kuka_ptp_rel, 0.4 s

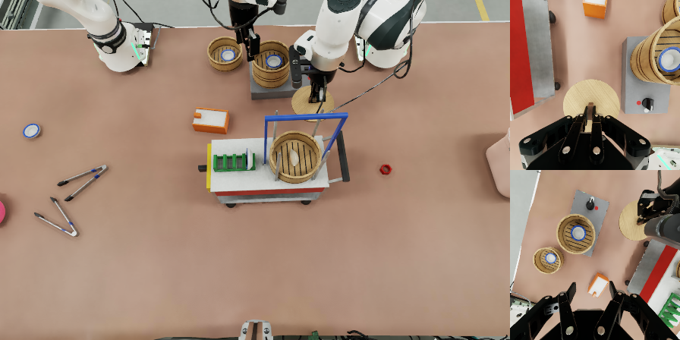R joints 24 1 46 -118 -5 119 -42, 207 -15 279, 5 -3 -100, 91 41 3, 74. L joints -23 -7 -26 -148 -4 141 42, 296 201 164, 0 0 -100, -100 -3 0, 13. Camera 829 27 933, -35 -2 -94, 0 100 -2

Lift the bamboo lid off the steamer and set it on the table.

R: PTP_REL {A1 10.73, A2 11.83, A3 -1.54, A4 8.49, A5 -12.92, A6 -7.65, A7 10.74}
R: GRIP(74.1)
L: PTP_REL {A1 1.65, A2 7.55, A3 2.32, A4 -1.69, A5 6.48, A6 8.48, A7 -1.65}
L: GRIP(0.0)
